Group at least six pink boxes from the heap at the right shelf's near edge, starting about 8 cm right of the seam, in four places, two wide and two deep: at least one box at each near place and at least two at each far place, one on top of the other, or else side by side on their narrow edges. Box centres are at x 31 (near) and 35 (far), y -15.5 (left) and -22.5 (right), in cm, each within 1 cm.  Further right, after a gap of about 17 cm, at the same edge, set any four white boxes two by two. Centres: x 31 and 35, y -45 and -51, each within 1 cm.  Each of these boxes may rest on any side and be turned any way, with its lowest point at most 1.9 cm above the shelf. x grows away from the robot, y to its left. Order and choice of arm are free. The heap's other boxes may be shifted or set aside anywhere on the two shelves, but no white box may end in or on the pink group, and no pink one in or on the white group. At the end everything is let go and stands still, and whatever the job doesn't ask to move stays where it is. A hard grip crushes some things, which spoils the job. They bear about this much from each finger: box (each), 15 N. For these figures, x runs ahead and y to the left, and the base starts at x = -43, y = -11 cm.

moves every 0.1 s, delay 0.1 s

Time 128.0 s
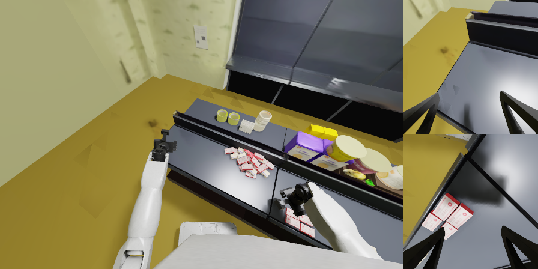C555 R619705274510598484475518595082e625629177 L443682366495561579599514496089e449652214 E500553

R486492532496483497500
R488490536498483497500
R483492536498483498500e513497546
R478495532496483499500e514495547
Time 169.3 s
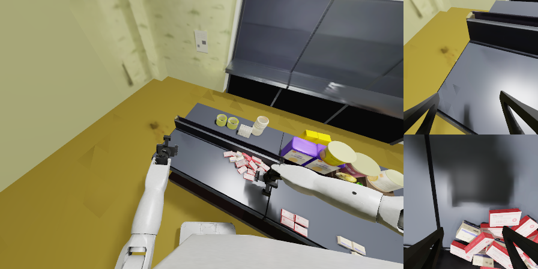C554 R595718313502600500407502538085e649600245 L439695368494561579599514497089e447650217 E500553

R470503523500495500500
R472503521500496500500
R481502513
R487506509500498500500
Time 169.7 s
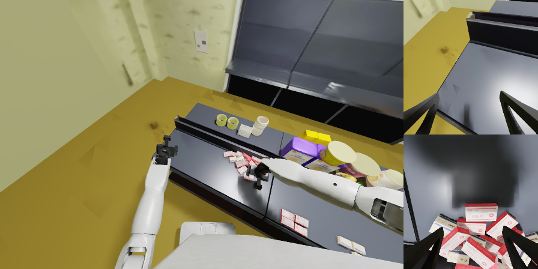C554 R584719322501600501406501533085e642605252 L439695368494561579599514497089e447650217 E500553

R491510506
R495510505
R494509501
R496510499
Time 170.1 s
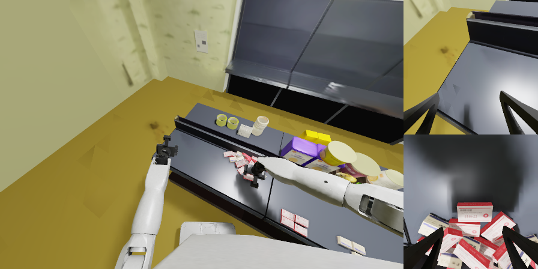C554 R582723325503600501405502532085e639608255 L439695368494561579599514497089e447650217 E500553

R499510498499499501500
R501509498
R501508497
R499506497
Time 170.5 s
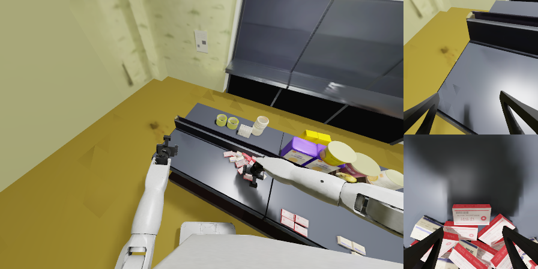C554 R581726325501600501405501531085e637609255 L439695368494561579599514497089e447650217 E500553

R498507496
R499508497
R500507497
R499504496
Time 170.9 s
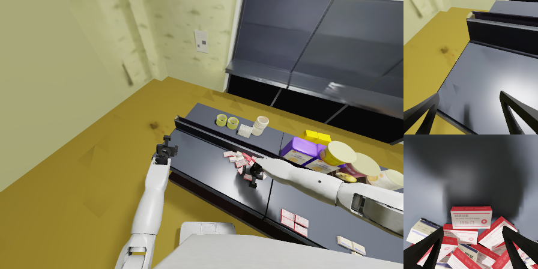C554 R581728325501600501405501531085e636610256 L439695368494561579599514497089e447650217 E500553

R499501497
R499501498
R500501498
R499501498
R500500498
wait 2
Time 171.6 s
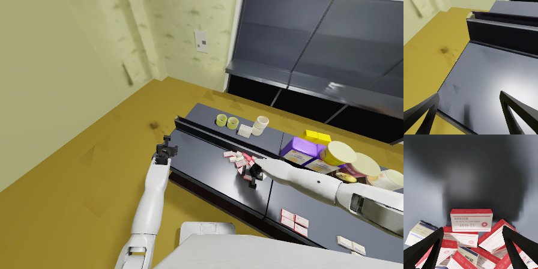C554 R581729325501600500405501531085e635611256 L439695368494561579599514497089e447650217 E500553

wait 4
R500500499
R500502499
R501505500
R501508500
R499510500
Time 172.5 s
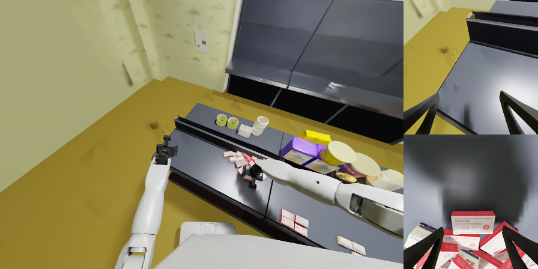C554 R582731324501600500405501531085e635611256 L439695368494561579599514497089e447650217 E500553

R498512500
R498510500
R498508500
R498503500501500500495
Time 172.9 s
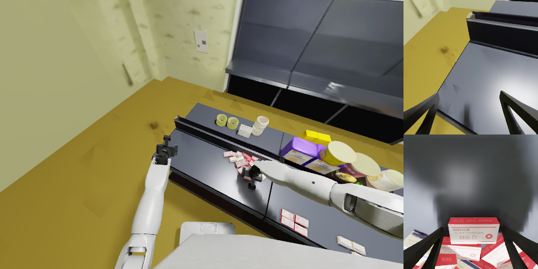C554 R582735324501600500405501531085e633613256 L439695368494561579599514497089e447650217 E500553

R499500501501500499495
R500499500500500500494
R499498501500500500494
R499498501500500500494
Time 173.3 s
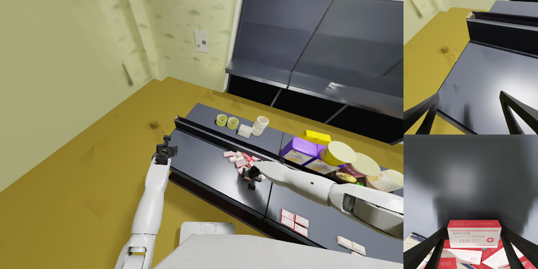C554 R582736324502600501405502531078e632614256 L439695368494561579599514497089e447650217 E500553

R499498501500500500494
R499498501500500500494
R499498501500500500494
hold
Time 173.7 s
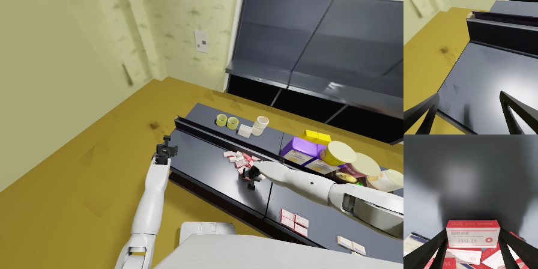C554 R582736324502600501405502531069e632614256 L439695368494561579599514497089e447650217 E500553

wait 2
R500495501
R500491503
R501483504501501500500
R502477503
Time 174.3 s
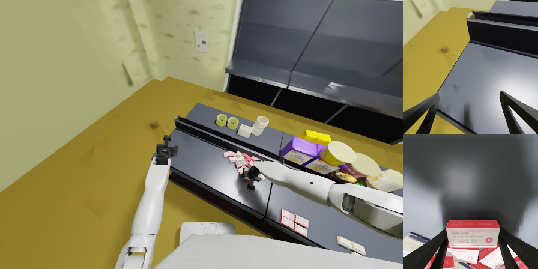C554 R580735324501600500405501530068e633613256 L439695368494561579599514497089e447650217 E500553

R505469502500504500500
R507464503500507500500
R505461504501510500500
R505461503501511500500
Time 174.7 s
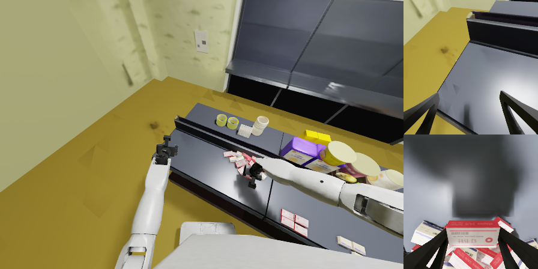C554 R580724324501600500407501537068e637609255 L439695368494561579599514497089e447650217 E500553

R504471502501508500500
R504480501500505500500
R504490500
R503495501
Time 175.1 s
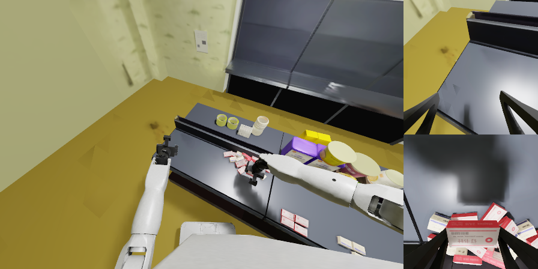C554 R580714325501600500411501545068e642605253 L439695368494561579599514497089e447650217 E500553

R503497501
R502497502
R502497501
R503497501
R503497501
R502497502
R500498501
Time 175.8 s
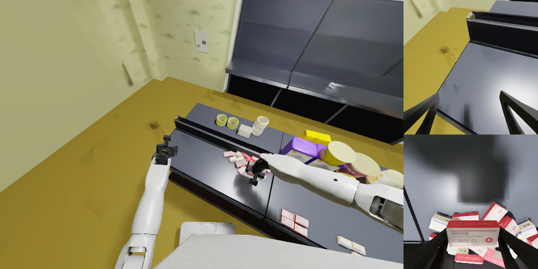C554 R581714324501600500411501546068e642605253 L439695368494561579599514497089e447650217 E500553

hold
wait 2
R502499496500503500500
R505499492500505500500
R512497485500510500500
